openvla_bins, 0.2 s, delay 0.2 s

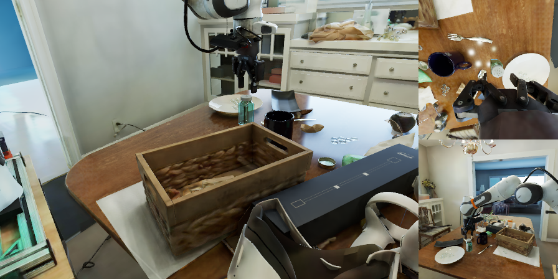R 128 -171 882, 7 88 46, -49 -37 79, 64. Camera 388, -6 -89 -45

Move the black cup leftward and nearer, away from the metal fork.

139 140 110 128 127 127 168
